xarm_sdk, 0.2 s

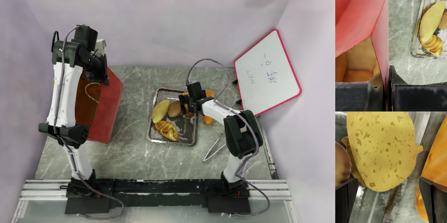R 408 -174 51, 61 3 -79, 20 -97 11, 84. L 359 217 322, 46 -14 -88, 1 -99 17, 3. Camera -166 -12 971, 51 -3 -86, -1 -100 3
right.set_servo_cartesian([407.6, -174.4, 50.8, 171.9, -37.1, 16.4])
right.set_gripper_position(819)
left.set_servo_cartesian([359.1, 217.1, 322.2, 169.2, -26.8, 5.6])
left.set_gripper_position(28)

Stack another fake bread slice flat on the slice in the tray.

right.set_servo_cartesian([380.7, -191.2, 101.5, 172.1, -39.9, 17.2])
right.set_gripper_position(825)
left.set_servo_cartesian([359.0, 217.0, 322.1, 169.3, -26.8, 5.5])
left.set_gripper_position(0)
